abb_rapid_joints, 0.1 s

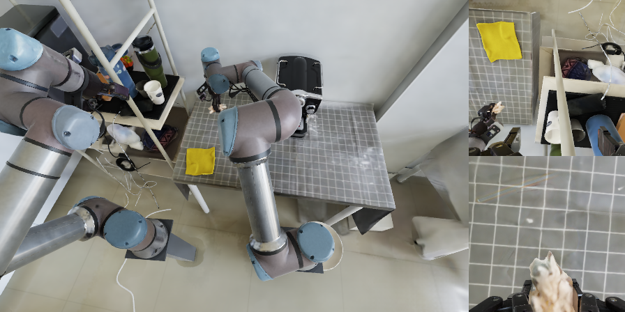R joints 111 -46 67 -110 -90 -69, 665 84 81, -1 0 -100, -100 0 1, 46. L joints 72 -127 112 -103 -81 -15, 377 361 434, 49 -1 -87, 1 100 0, 88. Camera -107 -86 930, 49 6 -87, 7 -100 -4
T_ROB_R: MoveAbsJ [110.7,-46.3,66.6,-109.8,-90.5,-68.7], vmax, fine, tool0;
T_ROB_R: g_MoveTo 46.4;
T_ROB_L: MoveAbsJ [71.6,-126.5,112.0,-103.4,-81.4,-15.1], vmax, fine, tool0;
T_ROB_L: g_MoveTo 87.5;

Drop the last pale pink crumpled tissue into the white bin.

T_ROB_R: MoveAbsJ [111.0,-47.2,67.9,-110.4,-90.5,-67.9], vmax, fine, tool0;
T_ROB_R: g_MoveTo 6.7;
T_ROB_L: g_MoveTo 87.6;
